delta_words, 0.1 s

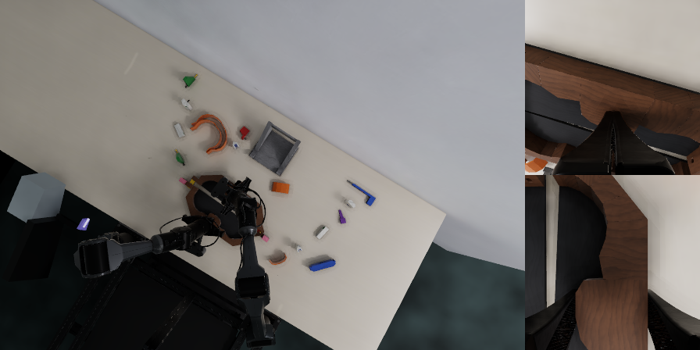R -125 1291 41, -28 93 24, 60 -2 80, 58. L -203 1271 -70, 26 95 19, -91 18 37, 0. Camera 1314, -1 100 8, 100 1 0

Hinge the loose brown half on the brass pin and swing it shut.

R left 21 up 2 near 17 tipnear 1 ccw 7 close 41 L left 8 down 24 near 5 tipnear 1 tipleft 3
